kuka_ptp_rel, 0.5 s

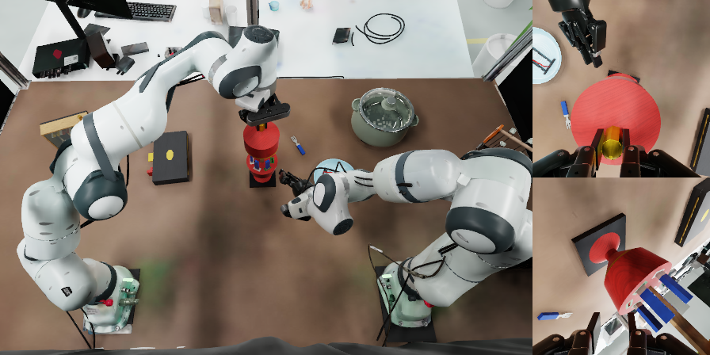R joints 46 3 9 -146 -138 146 21, 370 -107 160, 75 43 -51, -2 78 63, 32. L joints -43 31 -16 -61 9 91 107, 442 -19 374, -1 0 -100, -30 95 0, 23. Camera -150 -28 1208, 44 -1 -90, -1 -100 0

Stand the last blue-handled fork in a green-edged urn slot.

R: PTP_REL {A1 -6.17, A2 3.18, A3 -2.05, A4 5.90, A5 -1.09, A6 11.89, A7 32.46}
R: GRIP(31.2)
L: GRIP(0.4)
